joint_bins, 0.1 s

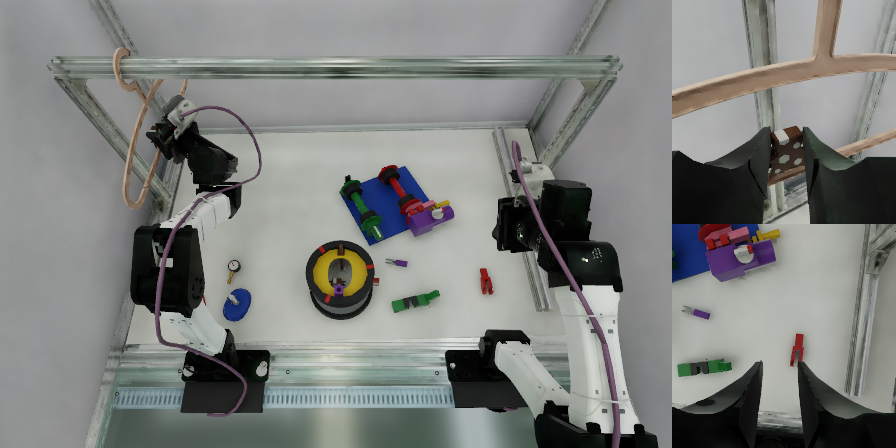R joints -2 48 65 -59 -5 -5, 220 -303 271, 74 7 -66, 9 -100 0, 30. L joints -5 97 62 72 -62 31, 441 425 360, 46 84 29, 87 -49 3, 25. Camera -167 16 969, 51 3 -86, -1 -100 -4

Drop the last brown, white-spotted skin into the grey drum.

128 128 128 128 128 128 85 128 128 128 127 128 128 35
